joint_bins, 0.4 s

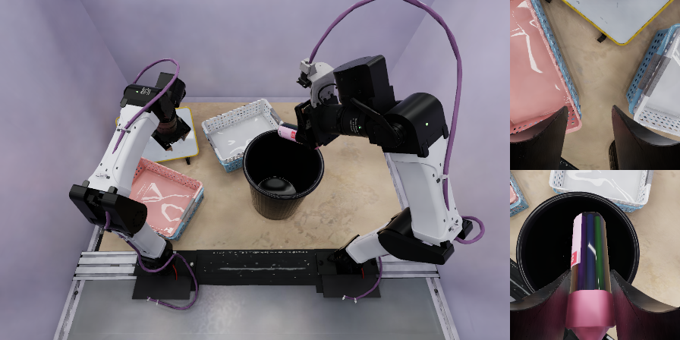R joints 38 88 132 -83 0 -1, 244 -113 405, 59 48 -65, 62 -78 -1, 41. L joints -14 96 108 -83 -22 -59, 333 259 240, 33 30 -89, 73 -68 4, 48. Camera -110 10 857, 48 -1 -87, 0 -100 0

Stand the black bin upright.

136 131 131 126 129 129 0 137 136 121 125 119 111 129
